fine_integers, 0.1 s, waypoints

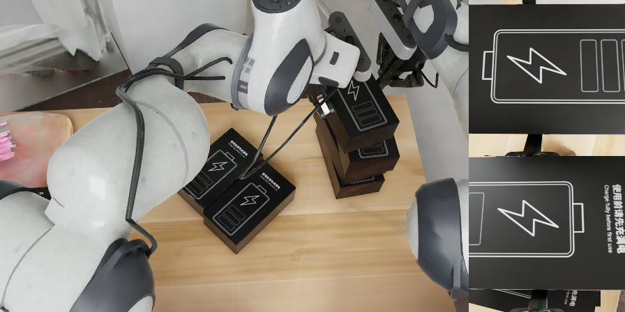R 636 -268 257, -11 34 -93, 94 33 1, 0. L 590 -153 262, 11 -30 -95, -95 -32 0, 0. Camera 6 18 1166, 47 -1 -88, -2 -100 0
63590,-26831,25653,-16399,-23073,-3126,21,58981,-15269,26186,23813,-17066,3923,28

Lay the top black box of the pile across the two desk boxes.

61445,-19742,26239,-14926,-23262,-2785,4,57299,-12912,27159,24817,-15840,4641,41
